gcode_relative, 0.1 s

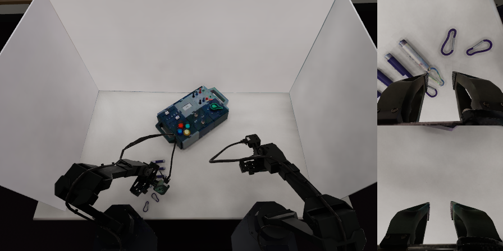R 196 -259 154, 0 -1 -100, -17 98 -1, 30. L 177 200 46, -5 2 -100, -82 57 5, 36. Camera -127 5 1078, 51 0 -86, -3 -100 -2

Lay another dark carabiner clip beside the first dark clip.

T1 G91 G1 X0.0 Y0.0 Z0.0 A0.0 B0.0 C0.0 S30.2
T2 G91 G1 X-5.2 Y-3.8 Z0.7 A0.0 B0.0 C-3.9 S36.3
